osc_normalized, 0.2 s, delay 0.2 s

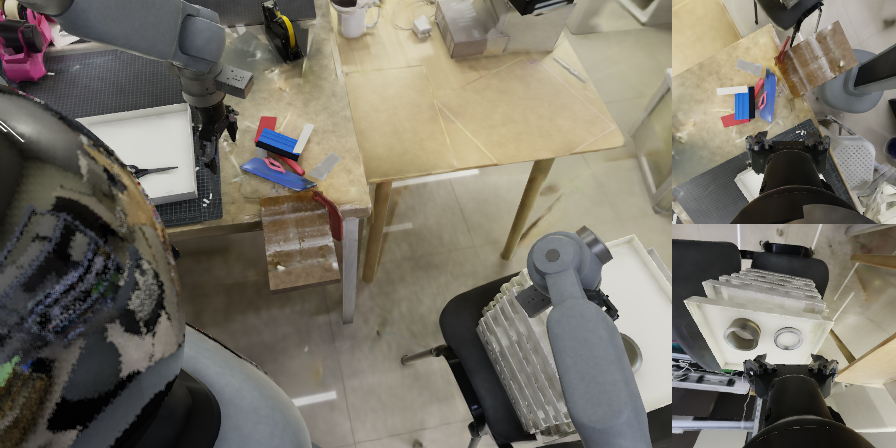R 590 -370 58, 48 -31 -82, 54 84 0, 101. L 473 374 102, -1 0 -100, -98 -21 0, 90. Camera 9 -168 950, 45 26 -86, 51 -86 0

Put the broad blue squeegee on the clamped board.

[-0.009, 0.006, 0.058, -0.002, -0.001, -0.001, -1.00, 0.000, 0.000, 0.000, 0.000, 0.000, 0.000, -0.75]
